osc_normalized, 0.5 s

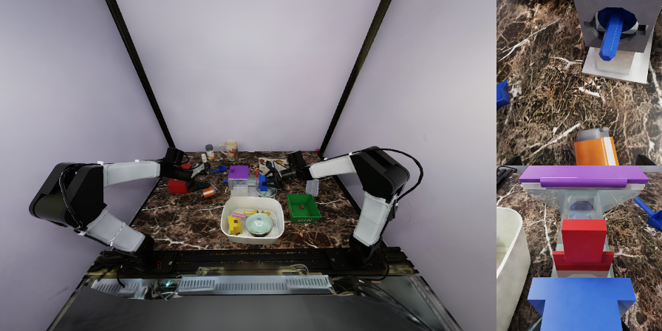R 322 -73 117, 3 92 -39, 100 -3 1, 42. L 330 231 116, 33 -67 -67, -94 -26 -21, 80. Camera -170 14 643, 76 -1 -65, -1 -100 0

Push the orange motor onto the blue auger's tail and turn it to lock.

[0.000, 0.000, 0.000, 0.000, 0.000, 0.000, 0.33, 0.001, 0.086, -0.106, -0.065, 0.108, 0.111, -0.71]
